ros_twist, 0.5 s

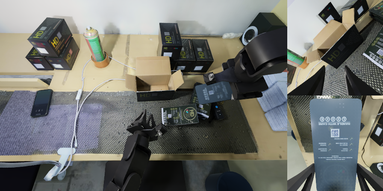R 433 -271 280, 13 -22 -97, 99 4 12, 72. L 398 -3 139, 93 -27 -24, -36 -71 -61, 35. Base. Camera 218 26 624, 48 -3 -88, -3 -100 2

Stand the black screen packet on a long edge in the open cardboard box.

right_twist: {linear: {x: 0.002, y: 0.003, z: 0.001}, angular: {x: 0.00, y: 0.00, z: 0.01}}
right_gripper: {position: 0.032}
left_twist: {linear: {x: -0.012, y: -0.110, z: -0.012}, angular: {x: 0.16, y: -0.07, z: -0.14}}
left_gripper: {position: 0.035}
cmd_vel: {linear: {x: 0.000, y: 0.000}, angular: {z: 0.000}}
